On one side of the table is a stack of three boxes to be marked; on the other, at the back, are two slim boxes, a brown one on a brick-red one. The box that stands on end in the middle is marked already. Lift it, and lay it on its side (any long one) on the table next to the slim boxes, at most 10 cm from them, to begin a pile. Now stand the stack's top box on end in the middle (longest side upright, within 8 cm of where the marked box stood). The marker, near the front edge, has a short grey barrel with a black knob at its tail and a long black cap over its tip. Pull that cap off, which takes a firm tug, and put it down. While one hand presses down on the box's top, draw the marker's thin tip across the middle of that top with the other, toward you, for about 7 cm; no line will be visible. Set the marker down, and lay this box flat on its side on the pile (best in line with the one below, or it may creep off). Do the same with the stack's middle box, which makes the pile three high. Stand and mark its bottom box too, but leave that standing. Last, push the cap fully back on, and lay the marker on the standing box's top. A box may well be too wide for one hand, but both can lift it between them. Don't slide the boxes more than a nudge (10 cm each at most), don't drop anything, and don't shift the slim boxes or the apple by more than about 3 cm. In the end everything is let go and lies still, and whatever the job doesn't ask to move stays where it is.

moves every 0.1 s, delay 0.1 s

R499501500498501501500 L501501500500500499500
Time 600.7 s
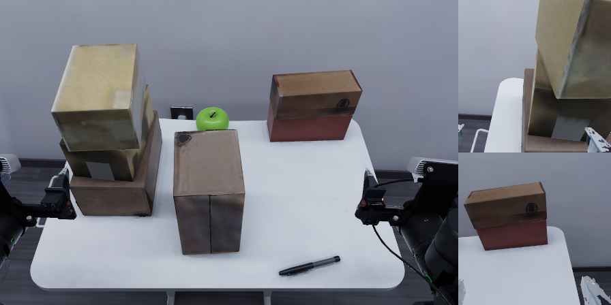C550 R570626343495519598599511503088 L427623341506519598600493495088

R498502501496502503500 L502501500499500498500
R498502502493504506500 L504502501498500495500
R498501503490506508500 L505503502497499493500
R496502504488508510500 L508502503497499490500
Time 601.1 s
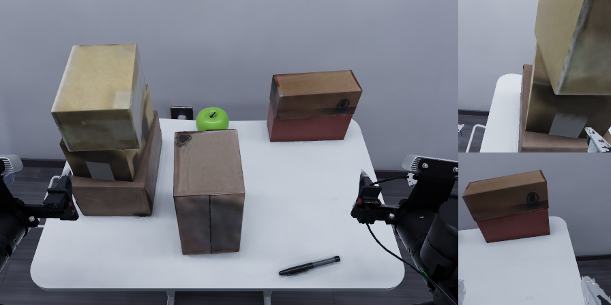C550 R568628344497531595599517497088 L429625341508523597599487495088

R495504504486510511500 L509501503497498488500
R495505504485511512500 L510501503496498486492
R496505503485511512500 L510500503496497486492
R494505503485511511500 L511500504496497485487
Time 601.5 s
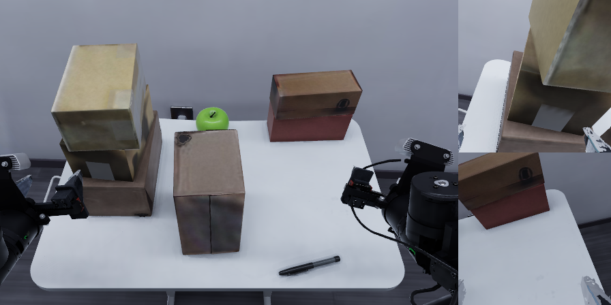C550 R566630345502548588595526484088 L433628342510529595597474498081

R493506503485511511500 L511500504496497485491
R492506503485512511494 L512500504496497485487
R492507503485512511494 L512499503497497485491
R491507503485512510495 L512499503497497485487
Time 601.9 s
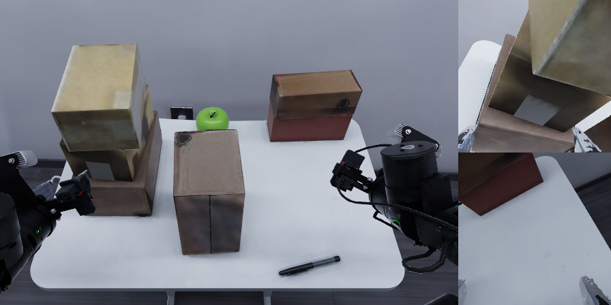C550 R562632347505566575588533466083 L438630342513534593591458503065

R490507502485512510500 L512500504496497485491
R488507501485512511500 L513500504496497484486
R488507501484512511500 L514500504496497484490
R487507500484512510500 L514500504496497485487
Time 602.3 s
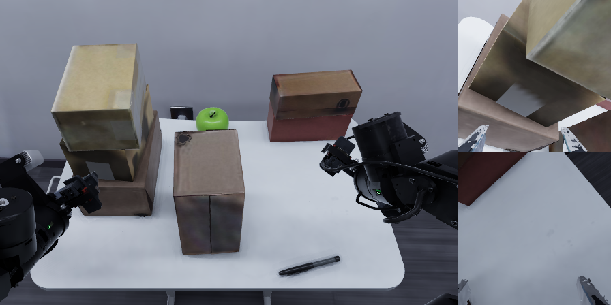C550 R556635348506582557576533444081 L443633343517539591581442510046

R487507500484511510500 L514500503496497485491
R487508499483511510494 L514500503496496484487
R487508499483511510494 L514500503496496484490
R487507499484512509495 L514500504496496485486
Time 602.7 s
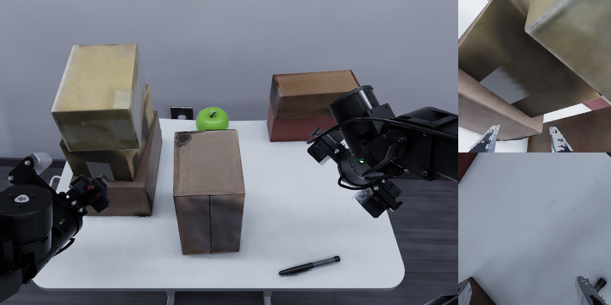C550 R551637349502591540566529431076 L448636344520542589571431517031

R487507498484512509500 L514500504495496485491
R486506499483512509500 L515500504495496485487
R486506498483512509500 L515501503495496485491
R485506498483511509500 L515502503496497485489
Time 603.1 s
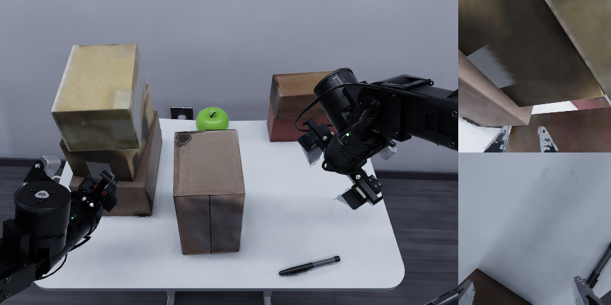C550 R545640350496598521552520417074 L453638344524545586558422525015

R485506498483511509500 L515501504496497484493
R485505498483511509500 L516501504496497484490
R485505498482511509500 L517501503495497484495
R485504498482512509500 L516502503495497484500
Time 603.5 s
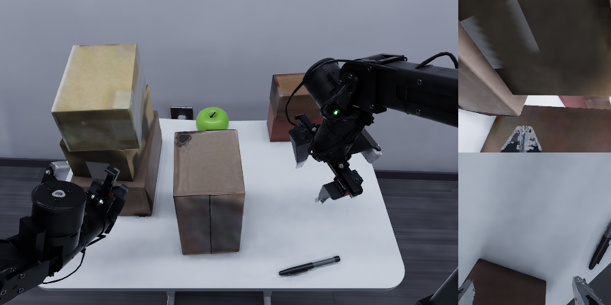C550 R538643352485599499536505407074 L459641345529547584540415534000

R485504497482512509500 L516502503495497485500
R485504497482511509500 L516502503495498485500
R484504497482511509500 L516502504495498484500
R484503497482511509500 L515503505495497484500
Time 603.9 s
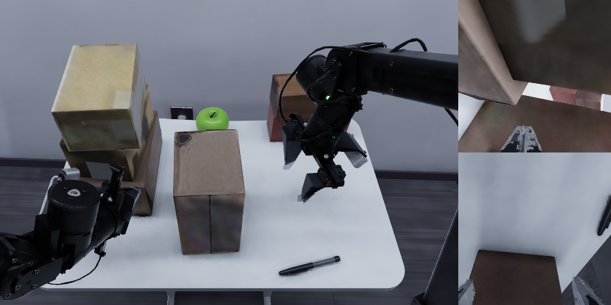C550 R532645353474595484524491403074 L463643346533548581526412541000

R484502496482511509500 L515503506495497485500
R485502497483511509500 L514502506495497486500
R486501497484510508500 L511502505496498487500
R489500496487508506500 L509502504497498490500
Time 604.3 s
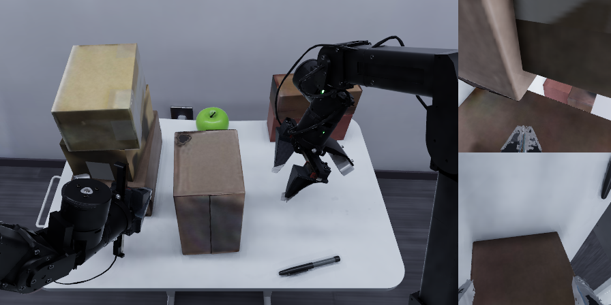C550 R526647354460587470513473405074 L468646348538548579509413548000

R491499496489506504500 L507500504498499492500
R492498496490505504500 L505500504498498494500
R493498496490505504500 L504500504498499494500
R494498496490505504500 L503501504499499495500
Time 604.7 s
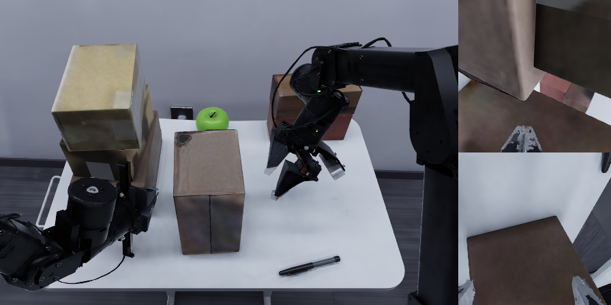C550 R523648354455582465509465407074 L470647349540548579503414551000

R495498496491504503500 L503500503499499496500
R495498496492504503500 L503499503499499496500
R497497495494503502500 L502499503
R499496495496502501500 L501499501
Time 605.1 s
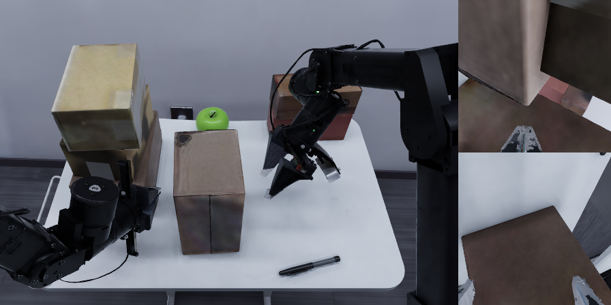C550 R522648355451578462506459409074 L470648350540548578499415552000

R500496495497501500500 L501498501
R500496495 L501498501
R500496495 L501498501
R500497495 L501498500
R500496495 L501498500
R500496495 L501498501
R500496495 L500498501
R500496495 L501498501
R500496495 L501498500
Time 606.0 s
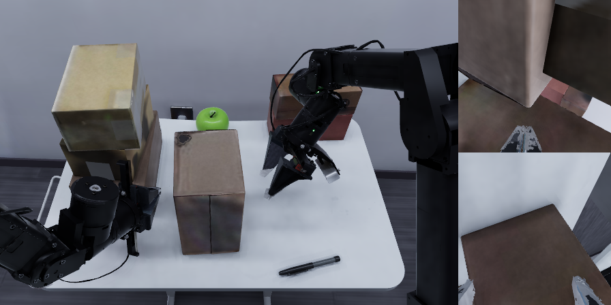C550 R522648354451578461505458409074 L470648350540547578499415552000

R500497497 L501498501
R500498498
hold
hold
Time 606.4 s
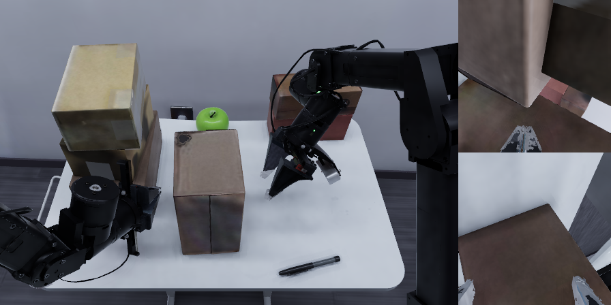C550 R522648354451577460505457410074 L471648350541547578498414552000

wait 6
R494500500 L504499500
R488499499 L508499499
R477499499 L511501499
R469500501 L510502499
R470501501 L512502500
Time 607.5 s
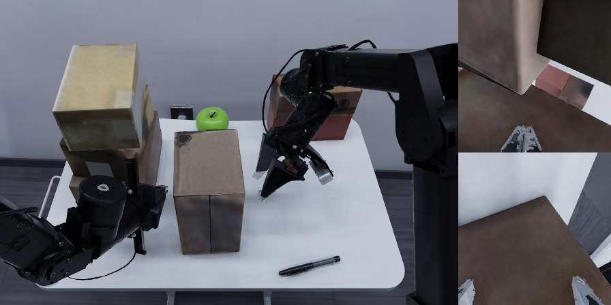C550 R513647352451577460506457410074 L475647350542546578498414551000

R475502501 L514502500500498502500
R482500501499500503500 L513502497499501500500
R485497501499500505500 L511501495498504498500
R486494500499501508500 L514499493498507497500
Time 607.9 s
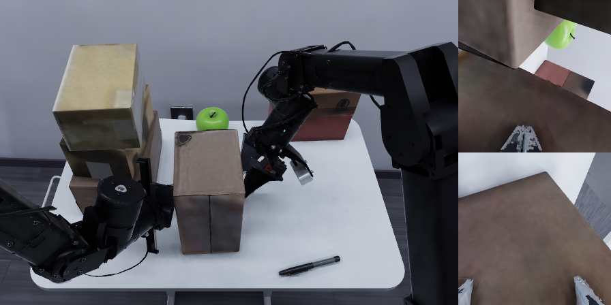C550 R508647352450577459506456410074 L479647351541546579498414551000

R482491500498501510500 L519497490498510496500
R480489499498501512500 L521497489498511495500
R478487499498501513500 L524496487498513494500
R478484498498501513500 L523492488498513494500
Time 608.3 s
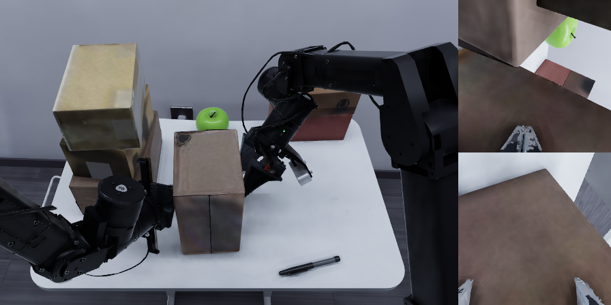C550 R508647352449576459506456410074 L479647350542546579497414551000

R478480497497501513500 L523488488498512494500
R479472498497501513500 L523480488499512494500
R479466499498500513500 L523473490500511494500
R479467499499500512500 L522474491500511494500
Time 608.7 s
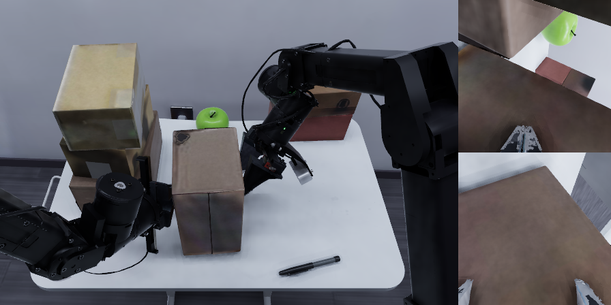C550 R508643352449575458506454411074 L479643350542546578498415552000

R479472499499500512500 L522479490499511495500
R479479498499500512500 L522485490499511495500
R479483498499500512500 L522489490500511494500
R478485499499500513500 L522490490500511494500
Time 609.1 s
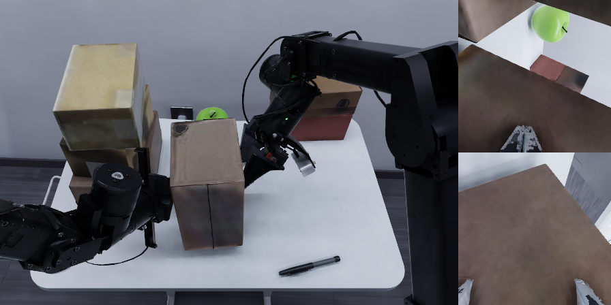C550 R508639352449575458506454411074 L479641350542547577498415553000

R478486499499500513500 L522489490500511494500
R478486498499500512500 L522489490500511494500
R478486499499500512500 L523489491500511493500
R479486499499500512500 L523489491501511493500
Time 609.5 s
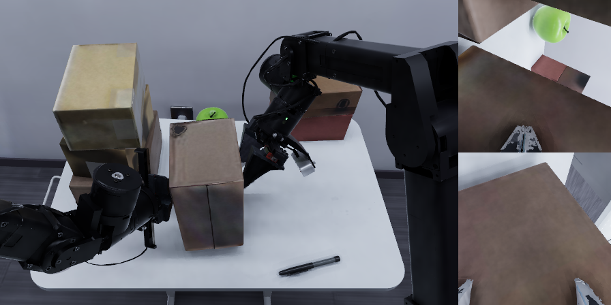C550 R508639352449575458506454411074 L479641350542548577499415553000

R479486498499500512500 L523489491501511493500
R479486498499500512500 L523488491501511493500
R479486499499500512500 L523488491501511493500
R481485497501500512500 L524487490501511493500
R482484496502500512500 L526486489501511493500
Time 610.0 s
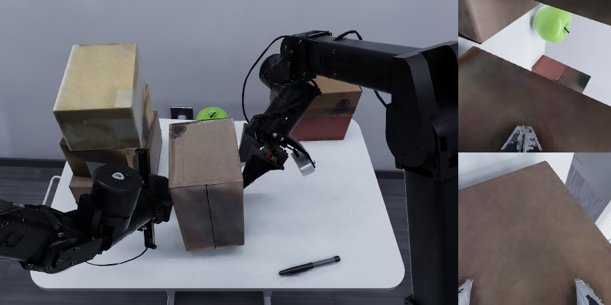C550 R508639351449575458506455411074 L479641350542548577499415553000

R487482495507500513500 L530483488500511493500
R490481493511499513500 L533480487500511493500
R494479493516499512500 L536477487501510492500
R496479492519498512500 L537477486501510492500
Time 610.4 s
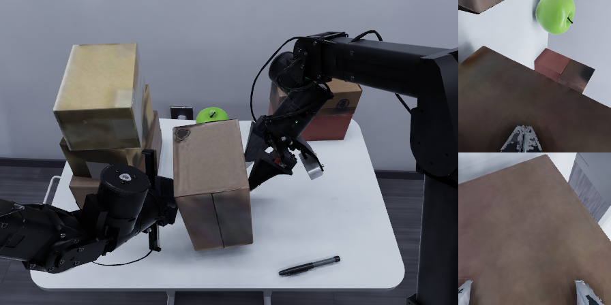C550 R512636349447579468505466406074 L484639347544549575501416554000

R497481493521498512500 L538477487501510492500
R497483495522497512500 L538478489501510492500
R496485499523496512500 L538480491500509492500
R496485500524495512500 L538480493500509491500
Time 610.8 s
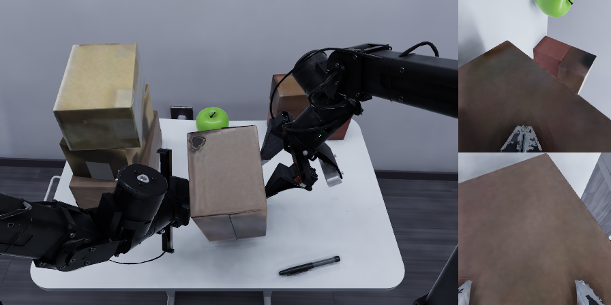C550 R520633346445583493504494400074 L491637346546549574502416554000

R496487502524495512500 L538482494501510491500
R497488504524494511500 L538483495501510491500
R497489507525494511500 L539483498501510491500
R497489509526494510500 L539483499502510490500
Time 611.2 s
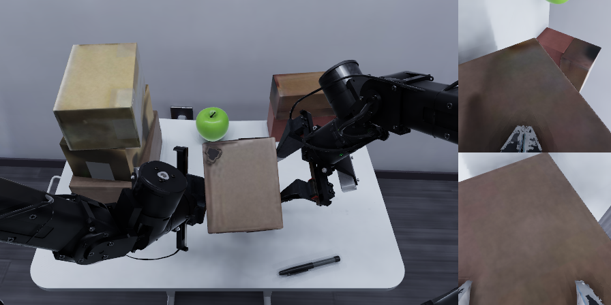C550 R526633347443581516503521402074 L497637348547549573503416554000

R497491511526493510500 L540485501502510490500
R498492512526493509500 L541485501501511490500
R499493514526492509500 L542486503501511490500
R499494516527492508500 L542487504502512490500
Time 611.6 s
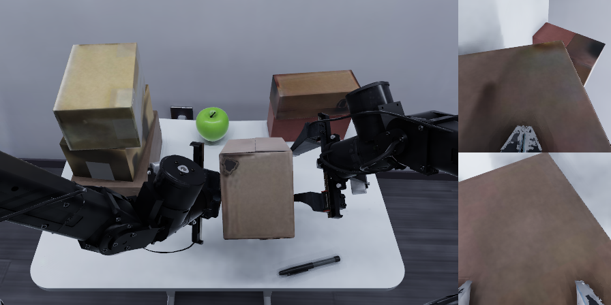C550 R532636351442573537502546411074 L503639352547549573503416554000

R499496518527492508500 L543490506502513490500
R498496518527491508500 L543491507502513490500
R498496520528491507500 L543493508502513490500
R498498520529490507500 L544495509502513490500
